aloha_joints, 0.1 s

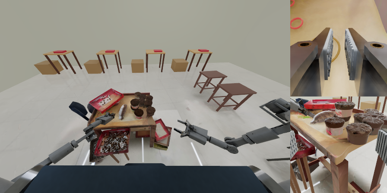R joints -65 46 -8 -92 69 -59 -20, 396 -243 159, 56 81 -14, 82 -57 0, 78. L joints 80 91 -67 -80 18 31 -46, 591 344 21, 80 -18 -58, -21 -98 0, 13. Torso joints 129. Base. Camera 57 2 745, 75 0 -66, 0 -100 0
[1.399, 1.594, -1.177, -1.399, 0.319, 0.544, -0.795, 0.16, -1.136, 0.795, -0.134, -1.605, 1.203, -1.033, -0.351, 0.97, 0.129, 0.000, 0.000, 0.000]

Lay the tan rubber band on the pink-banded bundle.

[1.399, 1.597, -1.182, -1.392, 0.325, 0.533, -0.796, 0.15, -1.136, 0.795, -0.134, -1.605, 1.203, -1.033, -0.351, 1.00, 0.129, 0.000, 0.000, 0.000]
